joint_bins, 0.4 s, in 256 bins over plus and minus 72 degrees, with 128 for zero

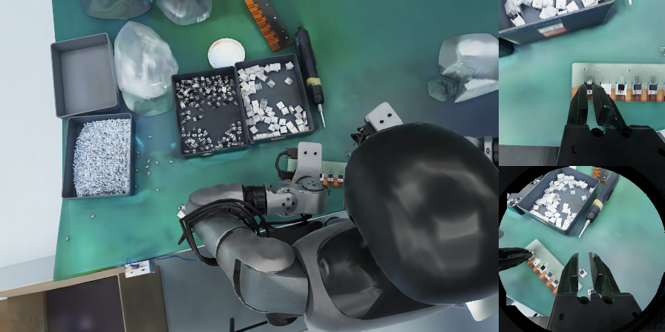R joints -69 -87 94 -42 86 2 -31, 244 -124 98, 63 32 -71, 46 -89 1, 15. L joints -57 36 -86 -28 -101 5 82, 196 8 24, 48 -13 -87, -27 -96 -1, 9. Camera 38 160 756, 26 -5 -96, -19 -98 0

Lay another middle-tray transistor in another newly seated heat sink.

128 128 128 128 128 128 128 43 128 127 128 128 128 127 129 5
